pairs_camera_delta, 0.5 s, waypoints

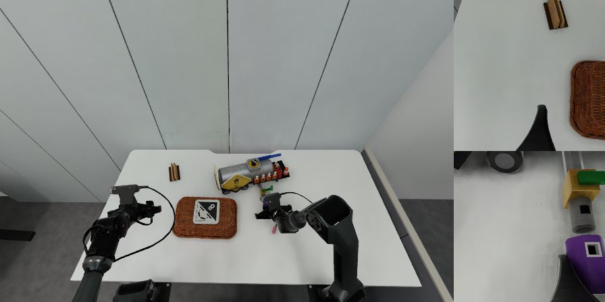R 192 260 978, -16 -6 99, 97 -21 15, 30. L -303 198 748, -5 3 100, 99 -9 6, 60. Camera 955, -2 -63 -77

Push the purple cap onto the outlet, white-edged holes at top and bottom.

R: position x=-1 y=-5 z=+0 rotation rx=+1.1 ry=-0.2 rz=+0.1 grip=-30 | L: position x=+0 y=+0 z=+0 grip=+1
